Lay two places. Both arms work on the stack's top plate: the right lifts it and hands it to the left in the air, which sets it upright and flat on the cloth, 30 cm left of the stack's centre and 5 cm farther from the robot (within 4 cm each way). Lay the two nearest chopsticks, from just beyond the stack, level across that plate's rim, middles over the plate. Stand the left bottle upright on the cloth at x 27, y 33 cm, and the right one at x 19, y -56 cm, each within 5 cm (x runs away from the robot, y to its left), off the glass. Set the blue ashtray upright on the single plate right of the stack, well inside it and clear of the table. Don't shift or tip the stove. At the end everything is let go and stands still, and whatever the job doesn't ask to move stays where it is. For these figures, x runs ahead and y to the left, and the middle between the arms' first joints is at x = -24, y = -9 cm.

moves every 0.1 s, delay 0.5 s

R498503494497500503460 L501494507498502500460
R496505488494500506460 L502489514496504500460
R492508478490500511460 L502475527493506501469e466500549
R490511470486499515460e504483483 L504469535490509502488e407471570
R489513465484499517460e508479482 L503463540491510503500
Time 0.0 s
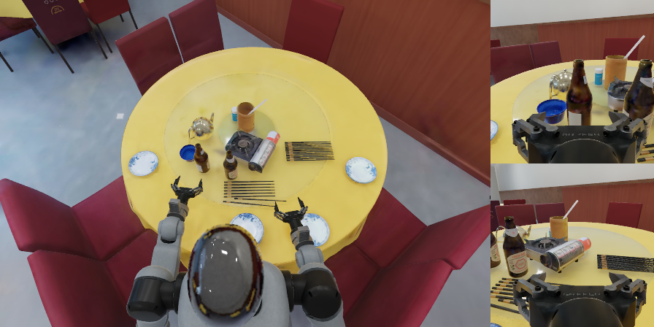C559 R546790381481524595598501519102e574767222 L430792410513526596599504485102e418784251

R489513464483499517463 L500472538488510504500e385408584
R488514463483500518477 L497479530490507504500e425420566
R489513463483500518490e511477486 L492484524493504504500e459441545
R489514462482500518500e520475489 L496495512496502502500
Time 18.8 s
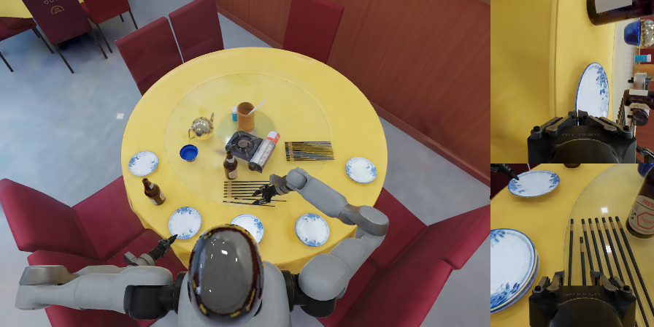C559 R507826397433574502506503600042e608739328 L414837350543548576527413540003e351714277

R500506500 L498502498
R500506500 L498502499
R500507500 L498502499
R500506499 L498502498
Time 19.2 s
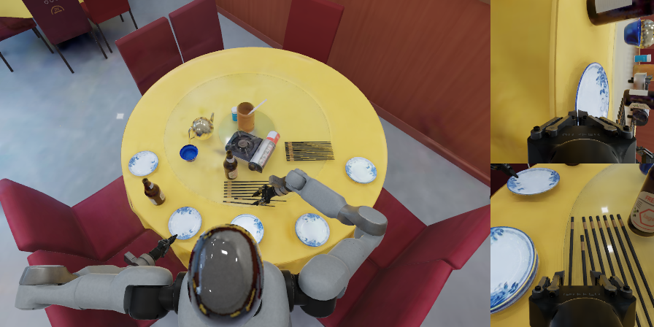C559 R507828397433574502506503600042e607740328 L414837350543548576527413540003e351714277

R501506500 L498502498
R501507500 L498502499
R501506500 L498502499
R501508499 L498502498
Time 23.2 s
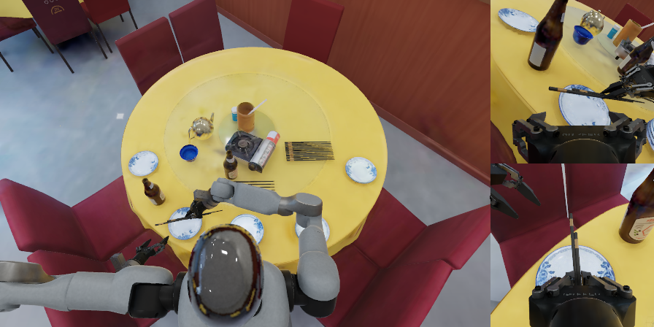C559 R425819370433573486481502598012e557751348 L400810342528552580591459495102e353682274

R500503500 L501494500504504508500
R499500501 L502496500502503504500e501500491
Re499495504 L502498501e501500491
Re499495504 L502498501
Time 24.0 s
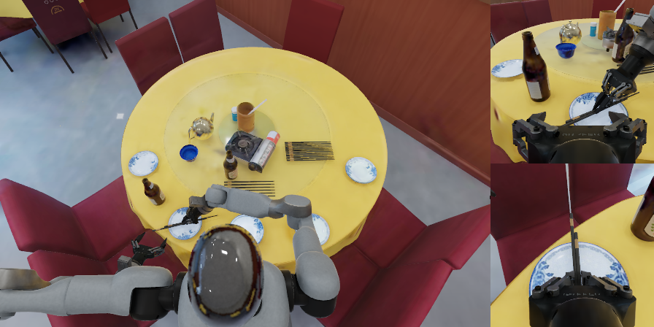C559 R420831368434574485480502598012e549753347 L397802344523549584596501473102e353679269

L502499501
hold
hold
hold
hold
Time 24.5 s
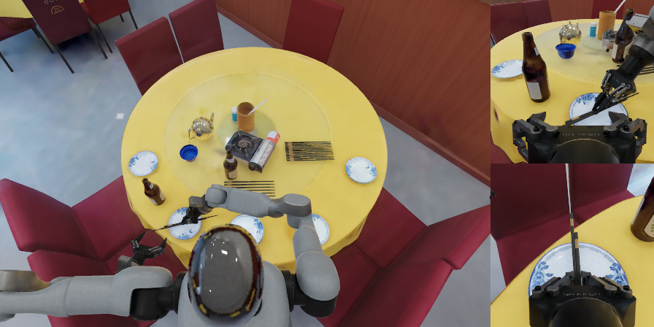C559 R420831368434574485480502598011e549752348 L397802344523548584596501473102e353679268

R500500500500500500514
R500500500500500500514
R500500500500500500511
hold
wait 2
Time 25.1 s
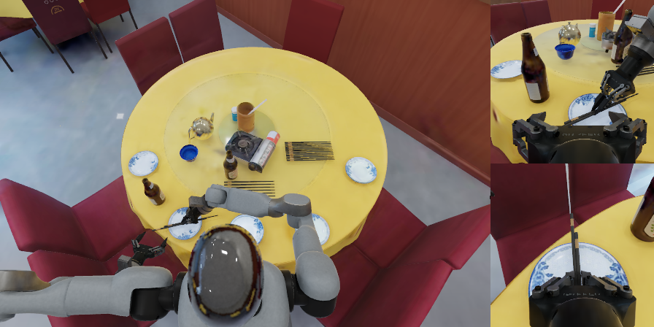C559 R420831369434574485480502598012e549752348 L398802344523548584596501473102e353679268

hold
R500489500
R500478500
R510463508501505502537 L503500509500499500500
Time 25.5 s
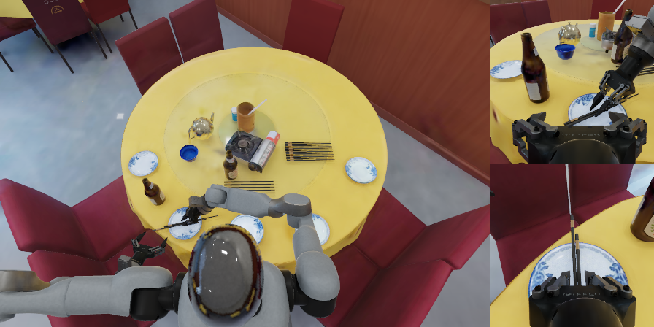C559 R420831369434574485480502598023e550752348 L398802344523548584596501473102e353679268

R522455515501510503537 L507500518
R537457524502515505526 L514497535501497500500
R543460528503518506509e560495490 L517497546501496500500e494526499
R549465528502520506500e560493486 L523495554501497499500e494533504
R549465529503520505500 L521496557501496499500
R549465528503520506500 L520496560501496499500
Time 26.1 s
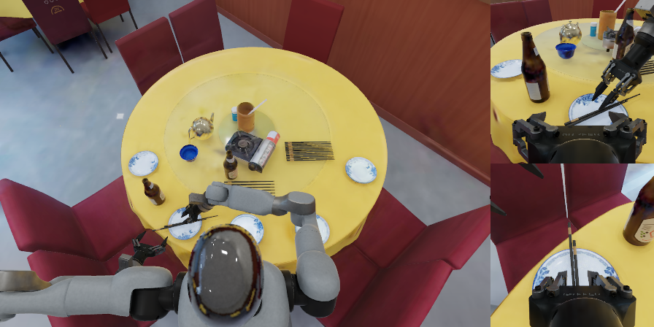C559 R423821371433573489486502599042e556750349 L399802346522549584596501474102e353681268

R549465527503519506500 L517498561501496500500
R549466528503519506500e543490478 L512499562502496501500
R548465529503520506500e538490478 L509501562501496501500
R549465530503520505500 L504504563501495501500
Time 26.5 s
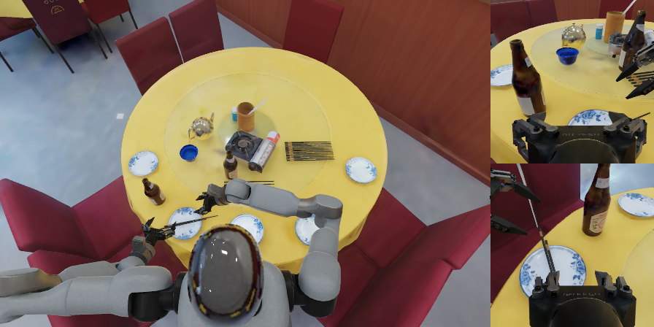C559 R442806383428568511514498599060e578748344 L406802364518549585598501479102e351691270

R549465529503520505500 L502505564501495500500
R547465532503521506500 L498508563500495500500
R545466533503521507500e521488486 L494508564501495501500e518540531
R526472541503522507500e502493504 L493509563501494501500e521540531
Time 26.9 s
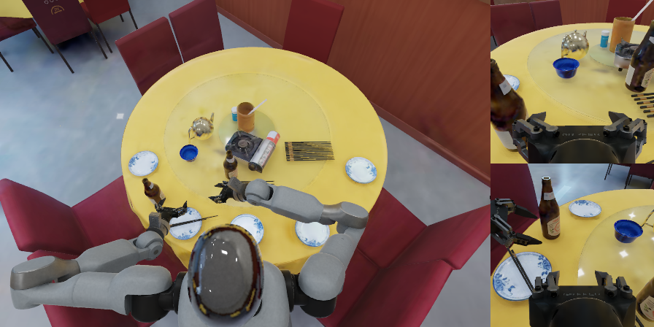C559 R463792394430561536543496590060e596746335 L414802388513549586599500484102e351710280

R510480549504522505500 L493513561500494501500
R492490536502515504500 L493517551500495501500
R489497525501509503500 L492519541500495501500
R493500513500504502500e491491515 L492524523499496501500
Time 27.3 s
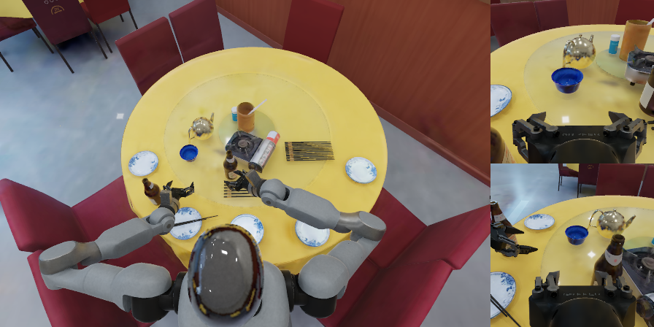C559 R486777408441553561571499570060e604745327 L418804417508548587600500490102e357727296

R498500505e502482511 L494523513
R503499502 L494516504
R502500501 L496508500e503507498
L498503499e502505497
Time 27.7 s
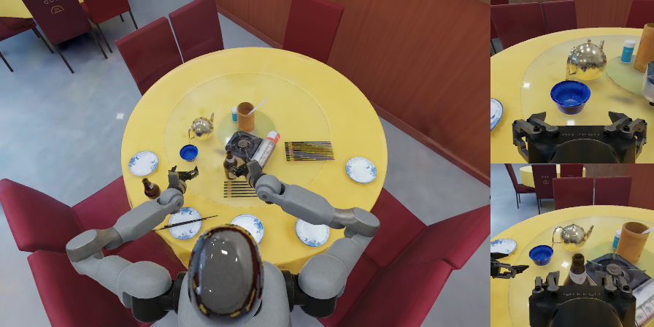C559 R488772422454548575585500552060e601745330 L419809436503548588600500496102e365739306

L499502499
L499502499
L499502499
L499502499
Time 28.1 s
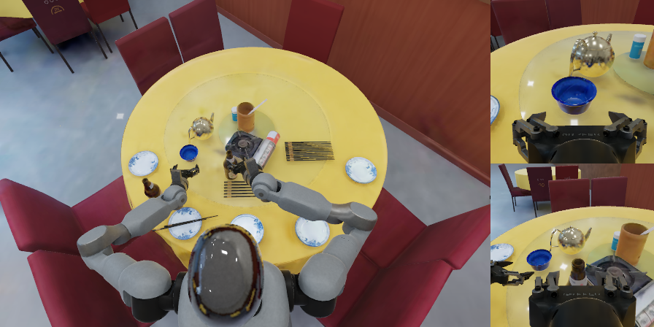C559 R486772424455547576586501550060e599743334 L418816441501548588600501498102e370743310

L499502499
hold
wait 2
R498505503 L499502509
R497509507 L498504517
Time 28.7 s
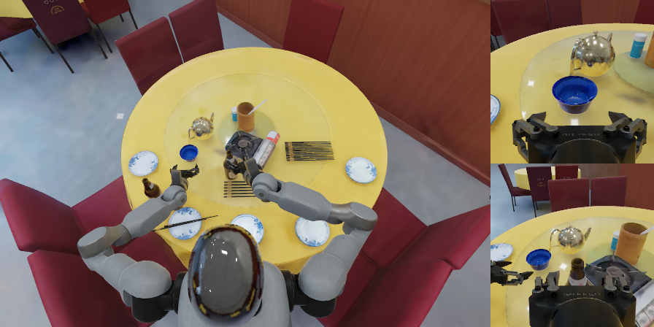C559 R486772424455547576586501550060e599742334 L417816441501548587600501499102e370744310

R493516511 L496508525
R491521515e490496511 L495513529
R490523516e488495512 L495516530
R492520517 L494516529
R492516515 L493515527
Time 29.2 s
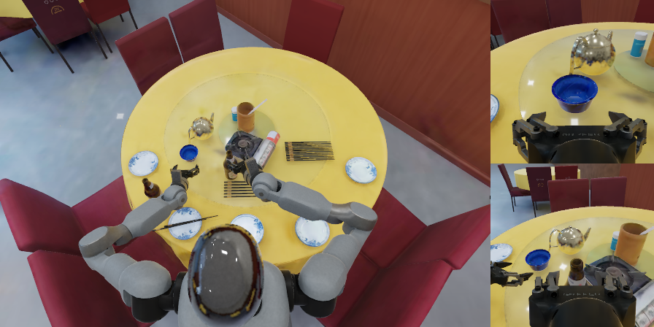C559 R486773426455547576586501550060e598742335 L418818444501549587600501498102e372745312

R492513513 L493514526e522511515
R493509510 L493511521e519510512
R494507508 L494509516
R496504504501500500460 L494505508500499500460
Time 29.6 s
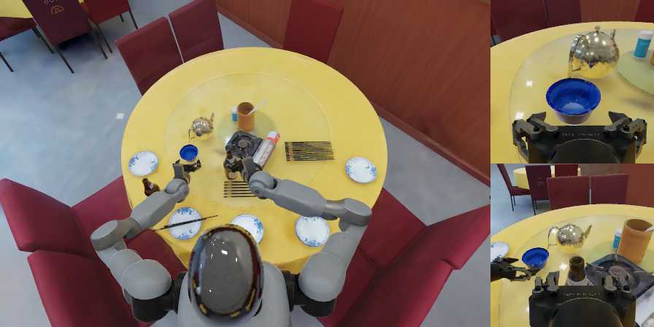C559 R483781432455547576586501550060e595742338 L418823455502549587600500498102e379749318

R498501501501500500460e498496504 L497499504501499500460
R498501499500500500460e499495503 L499498501501499500469
R499501499500500499465 L500498501500500500473
R500501500500500500464 L501498501500500500473
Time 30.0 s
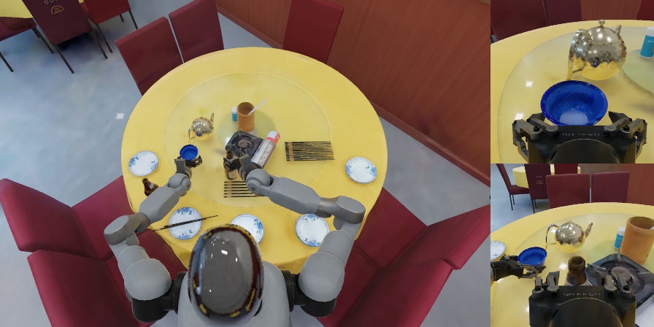C559 R481785436455547576586501550060e591743340 L417828463501549587600501498102e386752323

R500501500500500500464 L501498501500500500473
L501498501
L501498501
hold
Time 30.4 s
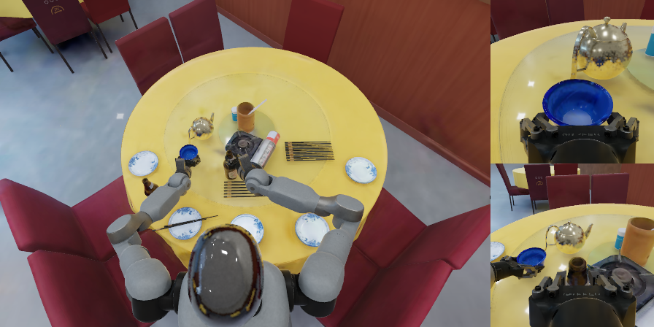C559 R480785437455547576587501550037e591742341 L416829464500548588600501499089e387753324

hold
R501490498 L500489497
R503479496 L501480493
R515470482500501500490 L506467481501502500490
R525462472502503501490 L513460470501504500490
R533471460502504502490 L529473457500509499490
R537484452502504502490 L543488449500513499490
R542492451501504501490 L545499443499514499490e480497467
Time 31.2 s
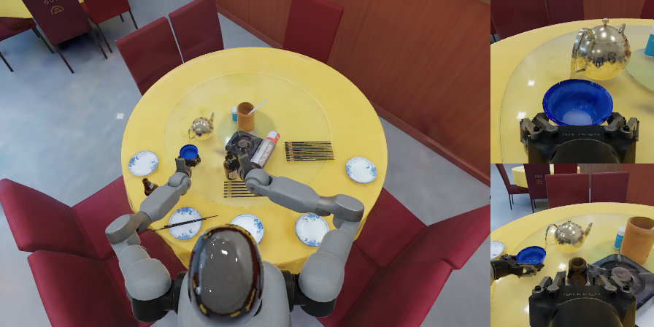C559 R481785436456548576587501550037e592741340 L416827463500549587600501500089e385752323

R545492454501504501490 L543499443500514499490e482498469
R551492461501504502490 L542497445500514499490
R555492468501505501490 L542498445500514500490
R560493477502505500490 L543498445500514500490
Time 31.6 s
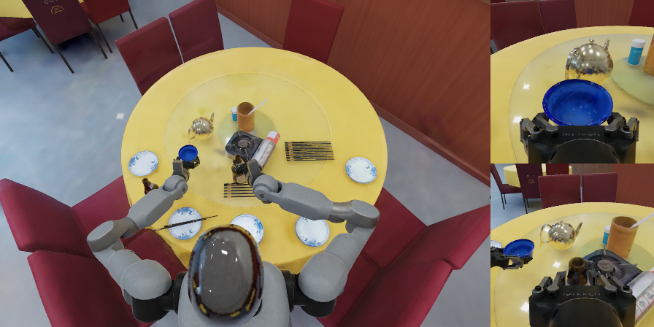C559 R493777423461548578589500545037e603739333 L421814451506548588600501492089e374746314

R561493484502505501490 L543500445499514499490
R565494490501506500490e527464442 L547499449499514499490
R566494492501506500490e521461444 L549499452500513500490e499504488
R566492494502505501490 L554499457500514499490e503511492
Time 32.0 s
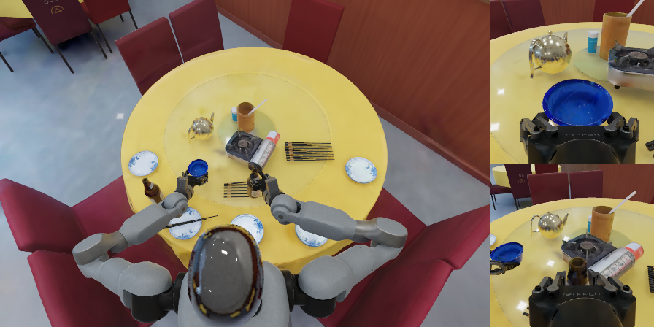C559 R514778405466549580592501539037e619733314 L437814429523548585596501473089e367744303

R567494494502505500490 L557501461499514499490
R568495495502506499490 L559499468500513499490
R569497495501506499490 L561500471500513499490
R568498494501506499490 L563500476500514500490
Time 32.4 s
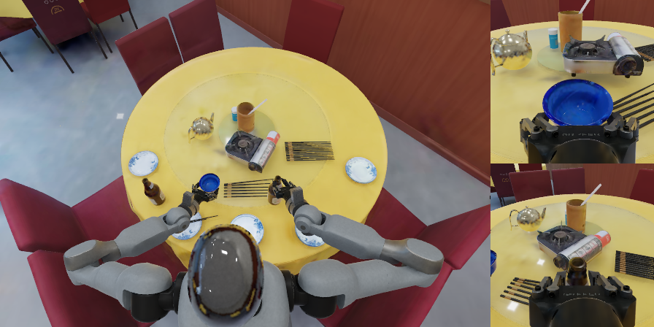C559 R539778397472549583595501531037e631719292 L454813408539548579589502455089e363741298

R570497494502506499490 L563500480500514500490
R569497494501506499490 L562500481500513499490e526527514
R569497494501506499490e492466484 L560502482500512500490e529527514
R561507496501505499490e495478496 L560503481499512500490
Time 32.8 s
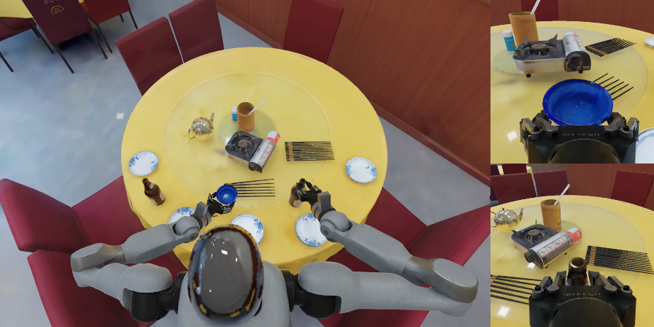C559 R569778393478548585597502524037e634699272 L480814392555548568577501437089e368748299

R552518497501504499490 L561502481499513500490
R528524499 L561502483500512500490
R509526501 L560503483500512500490
R497519503 L561503481500513500490
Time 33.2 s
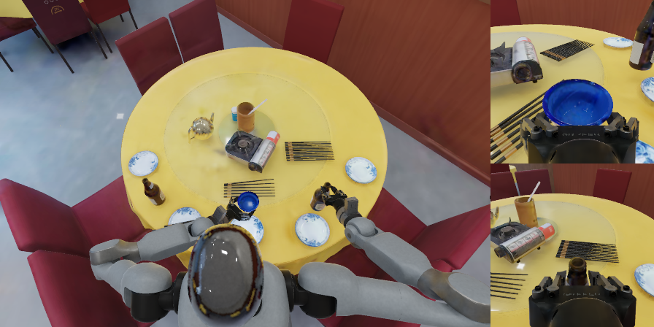C559 R592778389484548586598502517037e632688262 L503813385566548558565501424089e376756305

R499512503 L560503483500513501490
R501503503 L560504483500512501490
R500502501 L560504483500512501490
R500502500 L559505482500513501490
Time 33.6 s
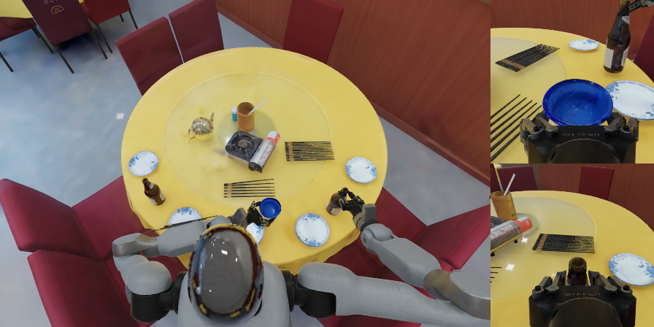C559 R609788386489548587599501513037e632685263 L532813376577548542548500412089e393764315

R500502499 L559505484500513500490
R500502499 L543524490500508500490
R500502500 L527543495500505501490
R500502500 L508549498499502503490
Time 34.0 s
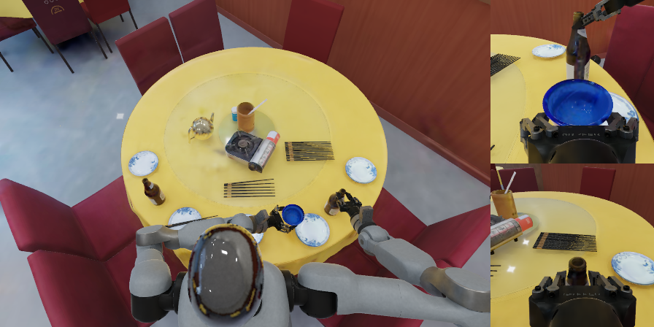C559 R609790388488546588599501513037e633688266 L559814368583548527531500405089e411767325

R500502499 L500539501
R500502499 L498526502
R500502499 L499520499
R500502499 L500510499
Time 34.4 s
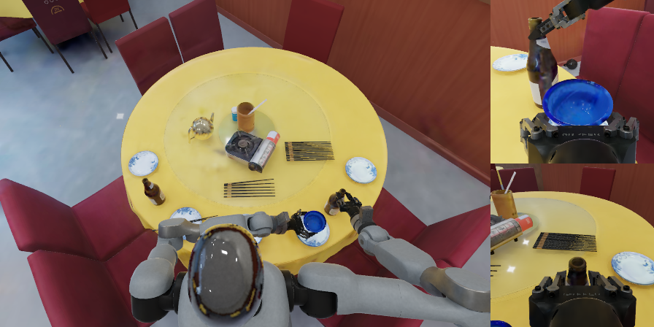C559 R609790388488546588599501513037e633688266 L577817362587547516517501402089e426768330

R500502499 L500505498
R500502499 L500501498
R500502499 L500501498
R500502499 L500501498
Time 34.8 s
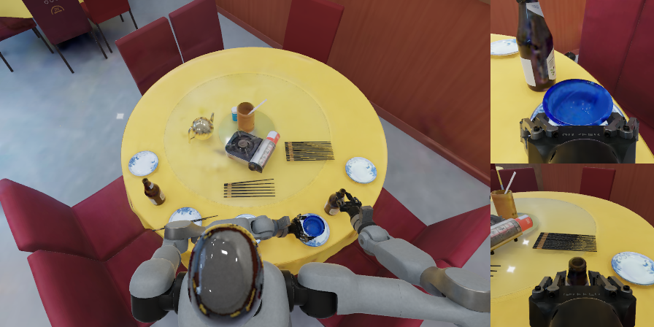C559 R609790388488546588599501513037e633688266 L578831363586548515517501401089e430769329

R500502499
R500502499
R500502499
R500502499499500500524 L500500500500500500515
